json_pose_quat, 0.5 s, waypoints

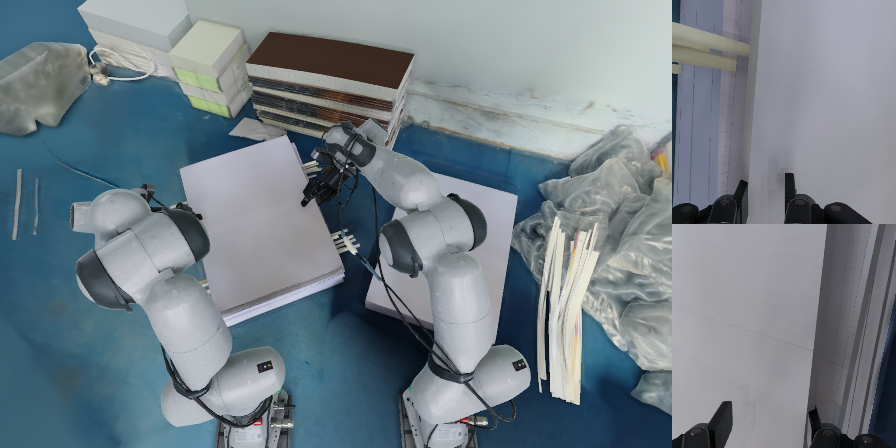R 582 111 137, -34 63 -70, 33 -62 -72, 56. L 526 482 137, 36 -63 -69, 30 -62 72, 27. Camera -86 21 1237, 47 0 -88, -1 -100 -1
{"right": {"position": [0.582, 0.111, 0.137], "rotation": [0.377, -0.894, -0.224, 0.096], "gripper": 0.056}, "left": {"position": [0.526, 0.482, 0.137], "rotation": [0.378, 0.894, 0.215, 0.108], "gripper": 0.027}}

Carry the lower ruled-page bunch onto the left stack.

{"right": {"position": [0.585, 0.071, 0.132], "rotation": [0.365, -0.896, -0.228, 0.109], "gripper": 0.061}, "left": {"position": [0.524, 0.483, 0.139], "rotation": [0.370, 0.894, 0.223, 0.118], "gripper": 0.055}}
